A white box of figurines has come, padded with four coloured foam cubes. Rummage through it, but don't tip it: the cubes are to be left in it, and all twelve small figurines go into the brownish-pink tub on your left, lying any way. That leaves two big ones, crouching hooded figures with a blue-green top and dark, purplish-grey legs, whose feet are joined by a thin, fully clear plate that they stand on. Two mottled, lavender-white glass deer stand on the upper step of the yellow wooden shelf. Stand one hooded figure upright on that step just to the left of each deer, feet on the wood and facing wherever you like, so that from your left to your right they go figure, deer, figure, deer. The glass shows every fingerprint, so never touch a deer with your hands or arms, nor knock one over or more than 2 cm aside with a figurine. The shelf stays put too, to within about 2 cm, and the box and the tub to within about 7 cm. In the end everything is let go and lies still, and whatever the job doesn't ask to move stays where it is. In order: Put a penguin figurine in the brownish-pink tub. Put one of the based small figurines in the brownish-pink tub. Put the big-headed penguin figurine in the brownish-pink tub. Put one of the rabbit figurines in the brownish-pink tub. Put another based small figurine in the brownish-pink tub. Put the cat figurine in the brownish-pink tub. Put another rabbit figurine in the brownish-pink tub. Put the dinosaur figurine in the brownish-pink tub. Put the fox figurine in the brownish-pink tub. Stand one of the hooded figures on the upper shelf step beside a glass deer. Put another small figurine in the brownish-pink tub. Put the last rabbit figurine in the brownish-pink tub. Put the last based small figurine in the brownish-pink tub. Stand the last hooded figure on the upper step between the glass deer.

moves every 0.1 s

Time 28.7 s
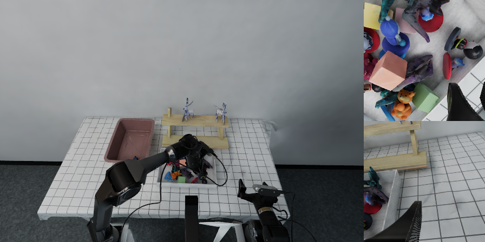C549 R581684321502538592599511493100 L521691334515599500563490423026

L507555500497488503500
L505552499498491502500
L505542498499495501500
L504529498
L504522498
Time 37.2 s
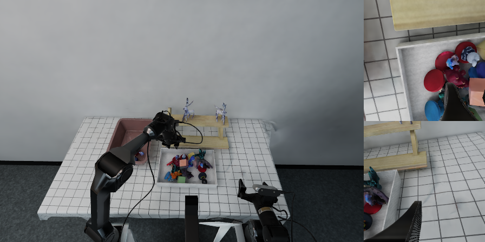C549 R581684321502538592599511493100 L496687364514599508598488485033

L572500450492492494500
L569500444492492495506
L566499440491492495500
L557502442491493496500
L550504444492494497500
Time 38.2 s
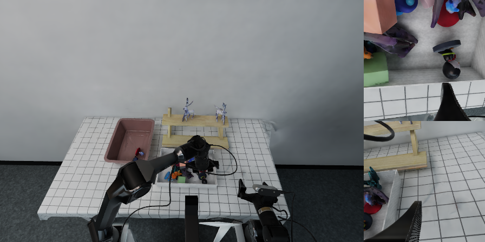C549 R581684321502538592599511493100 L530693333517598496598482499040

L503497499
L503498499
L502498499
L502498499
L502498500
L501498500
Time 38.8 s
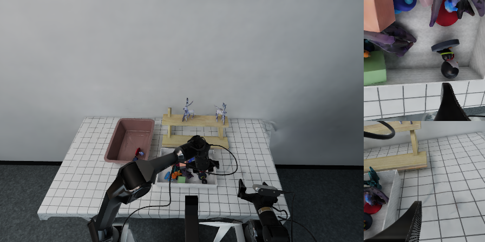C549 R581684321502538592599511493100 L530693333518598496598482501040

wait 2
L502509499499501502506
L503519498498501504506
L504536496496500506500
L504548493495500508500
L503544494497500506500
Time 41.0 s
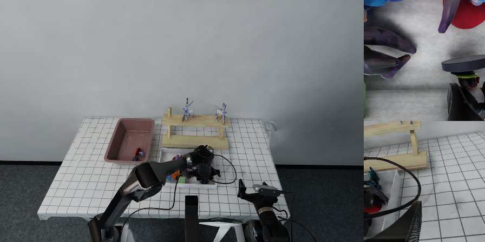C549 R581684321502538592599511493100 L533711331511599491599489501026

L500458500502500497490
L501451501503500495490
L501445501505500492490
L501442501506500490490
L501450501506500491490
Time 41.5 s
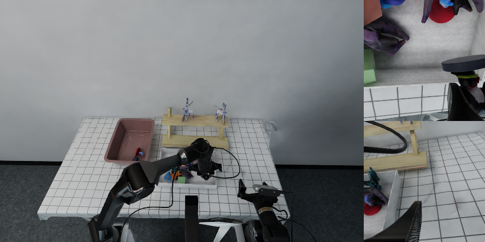C549 R581684321502538592599511493100 L533693331519598496598481500026

L500460501504500493490
L499477500502500496490
L499486500
L499490501
L499492500
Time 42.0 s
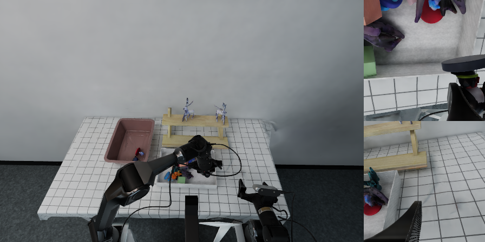C549 R581684321502538592599511493100 L533687331523597498597477499026

L499492501
L500492501
L500493501
L500494501
L501496501
L501497501
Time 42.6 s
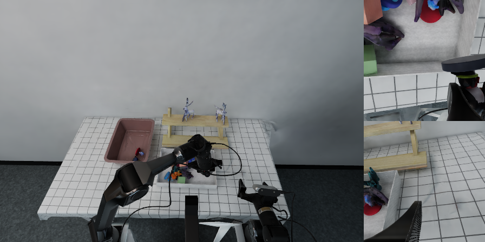C549 R581684321502538592599511493100 L533686331523597499597477499026

hold
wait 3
L495500509501499500490
L490501517501498501490
L477501534503497501490
L466501548504496502490
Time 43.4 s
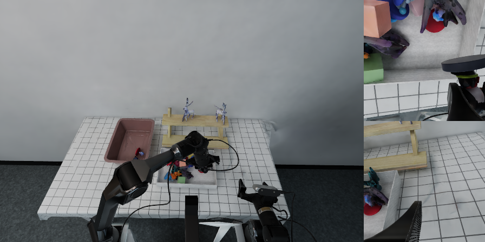C549 R581684321502538592599511493100 L529685337524597500597476502026

L454501558505496503490
L446502562506495504490
L439502561506495505490
L435503559506495506490
L431504553505496507490
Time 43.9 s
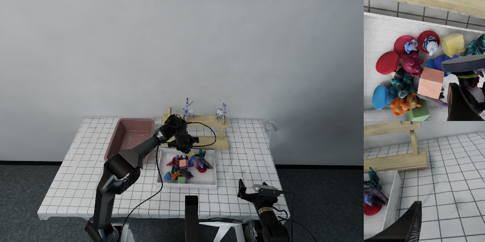C549 R581684321502538592599511493100 L507685362520598509597479510026

L428504550504496507490
L425503545504496507490
L423502541504496507490
L421502535503496507490
L419502532503496507490
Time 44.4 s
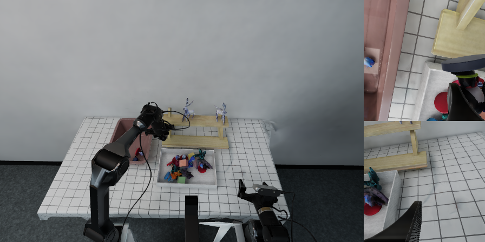C549 R581684321502538592599511493100 L476685380512598515597485517026

L417503526502496508490
L417503521501496508490
L429514514498497507490
L441525509495497507490
L463544504491499506490
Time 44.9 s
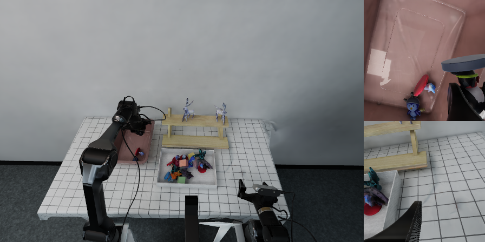C549 R581684321502538592599511493100 L446687388504599516597492524026

L481561500487501505490
L493562499487501503490
L497556500489501503490
L498542502493501502490
L499533502496501502490
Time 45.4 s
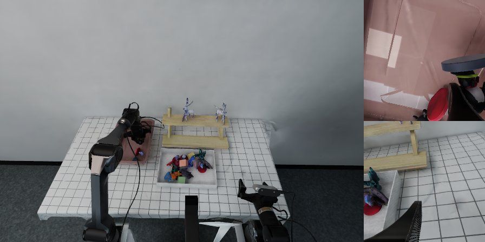C549 R581684321502538592599511493100 L444707387501600499597499525026

L498521502
L499512503
L498508502500501501515
L498507502500501501515
L498507502500501501512
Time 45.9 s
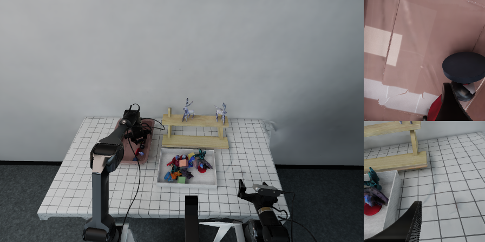C549 R581684321502538592599511493100 L444710387501600499597499525039

L499507502
L499506501
L499504501
hold
hold
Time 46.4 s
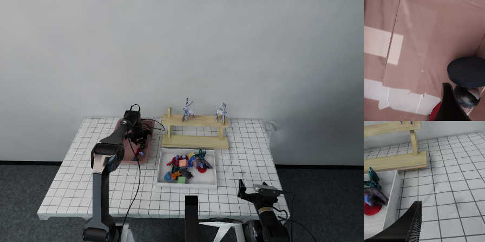C549 R581684321502538592599511493100 L443712388500600499597500524039

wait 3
L500491500501500500500
L500482500
L500461500506500499500
L500442501511500499500
L506434498514501498500
L511437495513501498500
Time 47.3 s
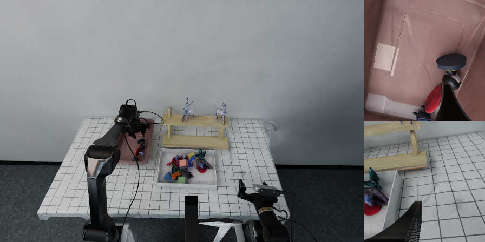C549 R581684321502538592599511493100 L444695390502599512597496523039

L532455489509503498500
L551469485506505497500
L568484478502506497500
L576493475500507497500
L578497470499507498500
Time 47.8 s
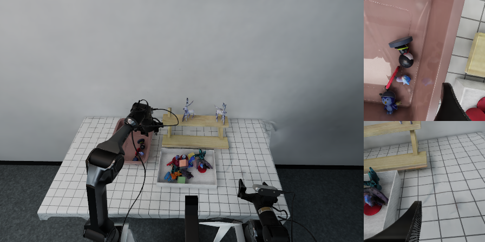C549 R581684321502538592599511493100 L467685384506598518599492513039

L577498467499507498500
L574499462498507498495
L571499459498507498495
L563502459498506499500
L556505460497505499500
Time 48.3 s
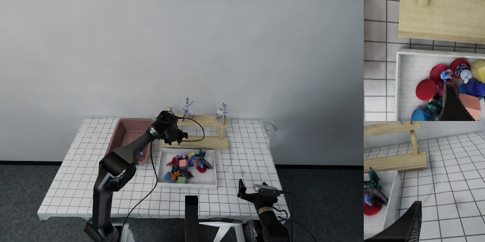C549 R581684321502538592599511493100 L497685369510598516599489501035

L538511472497503500500
L523515482497501501500
L510512492
L504506497
L501502499
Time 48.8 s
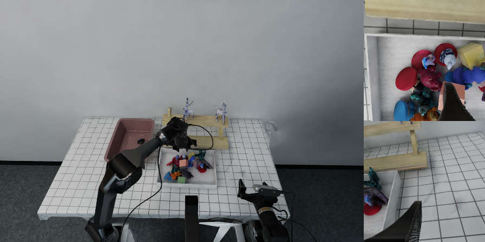C549 R581684321502538592599511493100 L505689363510599513600490499035

hold
hold
L501508499502501501494
L502516499504504501494
L503530498507508502500
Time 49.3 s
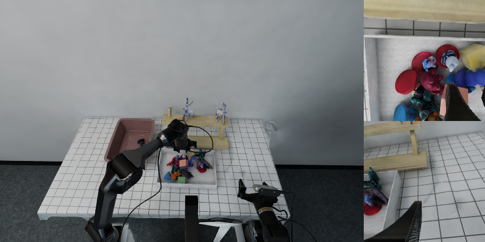C549 R581684321502538592599511493100 L505693363509598515600492497030

L503538497509511502500
L504538501508509501500
L505534505505506500500
L505526507503503499500
L503523506
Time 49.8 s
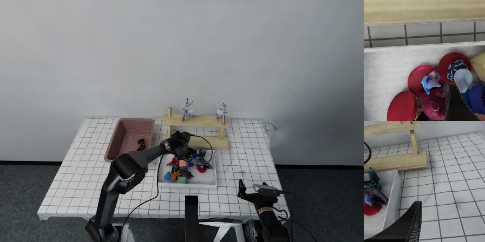C549 R581684321502538592599511493100 L507707364509597522599493488030

L501520504
L500517504
L499512502
L498507501
L498503500500500501471
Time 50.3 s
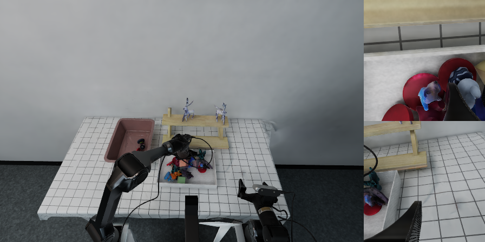C549 R581684321502538592599511493100 L508712365510597522599493488024

L497502500500500501471
L497502500499500501483
L497502500499500501483
L498501499499500501483
L499494499
L499486499
L499476499
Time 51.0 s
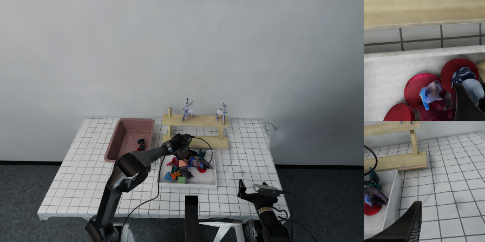C549 R581684321502538592599511493100 L507712364509597521599494487018

L500468500
L500458500
L501452500
L501446499
L501442498
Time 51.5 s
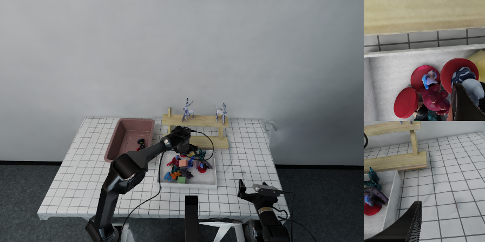C549 R581684321502538592599511493100 L507697365507597521599496487018

L501450498
L500459497
L500474497
L501484497
L501489498
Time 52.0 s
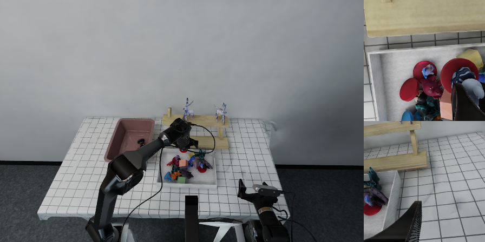C549 R581684321502538592599511493100 L506688365507598521599496487018

L502490498
L502490499
L502490499
L501491499
L501494499
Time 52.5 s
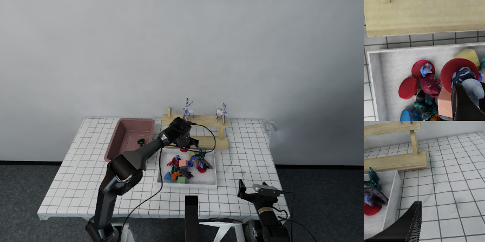C549 R581684321502538592599511493100 L507686365508597521599495488018

L500497500
hold
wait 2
L494500508
L487500516501499500490
L470500531502498500490
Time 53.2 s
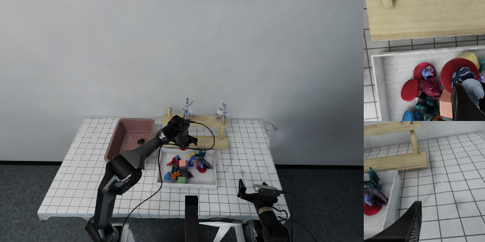C549 R581684321502538592599511493100 L504684368509597522599494488018

L457501543502497501490
L444501552503497501490
L437502555503497502490
L430504551502497502490
L428505548502497502490
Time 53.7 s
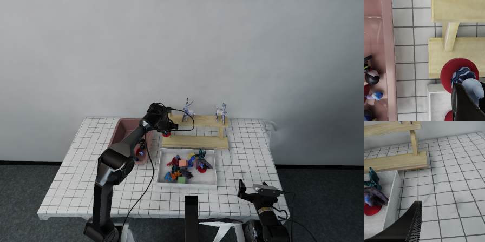C549 R581684321502538592599511493100 L479682388507596527600495493018

L424505542502497503490
L423505538502497503490
L431514530499498503490
L440523524497499503490
L461543514492499503490
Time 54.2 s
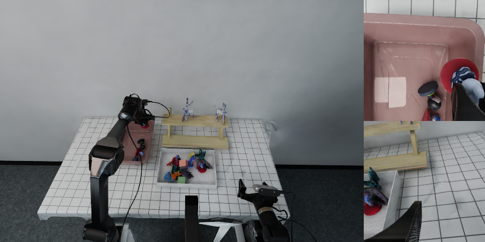C549 R581684321502538592599512493100 L449685402502596528600498498018

L480558507489500503490
L494562503488501502490
L500559501488501501490
L500546500492500501490
L501535499494500501490
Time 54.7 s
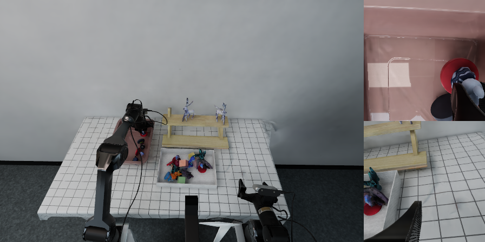C549 R581684321502538592599512493100 L446706403500599514600500498018

L501522500
L501513501
L500508501500500500515
L500505501500500500515
L500505501500500500512
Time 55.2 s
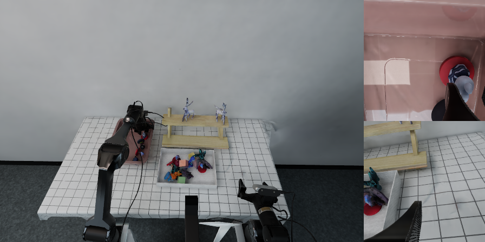C549 R581684321502538592599512493100 L446709403500599513600501498031

L501505501
L500505500
L500505500
L500505500
L500503499
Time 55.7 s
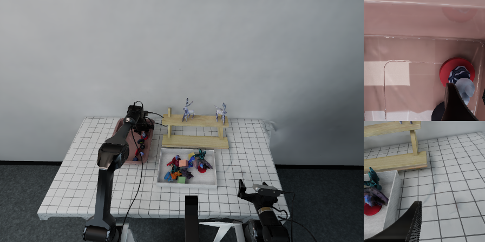C549 R581684321502538592599512493100 L446709403500599513600500498032

L500502499
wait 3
L500491499
L500482499501500500500
L500461499506500499500
L500442500510500499500
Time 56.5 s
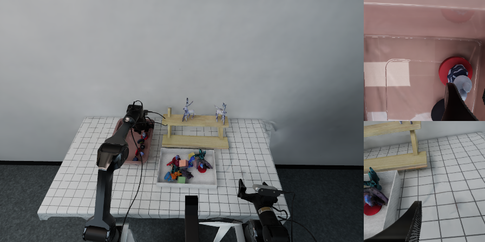C549 R581684321502538592599512493100 L446705403500599516600500498032

L506434495512502499500
L513437491511504499500
L532454478507511502500
L550466468504517504500
L562478456501523507500
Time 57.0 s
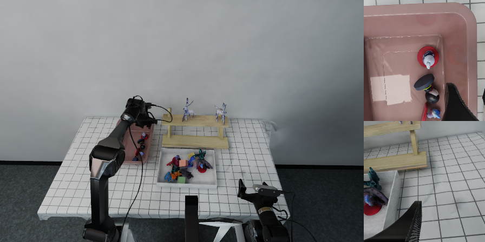C549 R581684321502538592599512493100 L457685396502597525599501486032

L565485451500525509500
L560488446500526509506
L556488442500527510506
L550488438500528510506
L547488435501529510500
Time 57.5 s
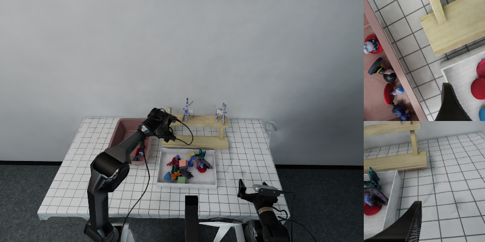C549 R581684321502538592599512493100 L482682372500598522585512449039

L540490430501529511500
L534491427501530511500
L526492425502531512500
L520492424502532512500
L510501437501527513506
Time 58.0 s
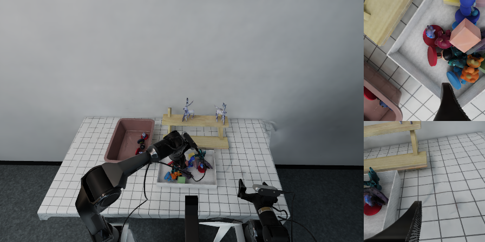C549 R581684321502538592599512493100 L497680342496597524553522418041

L503510449500523513506
L496517471498515511500
L492520487497508509500
L494511497498504506500
L496506500499501504500
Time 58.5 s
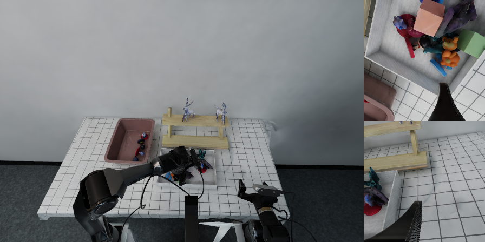C549 R581684321502538592599512493100 L497685331489597522535524409046

L497502501
L497500501
L497500501
L497500501
L498500501
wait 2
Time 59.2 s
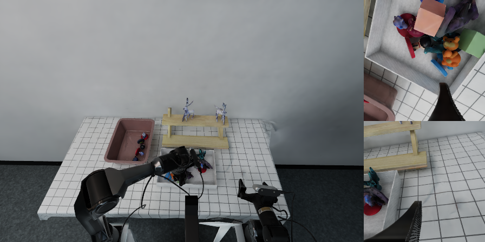C549 R581684321502538592599512493100 L496686332488597522534525409046

hold
hold
hold
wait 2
L501500507499494497500
L502501512497489495500
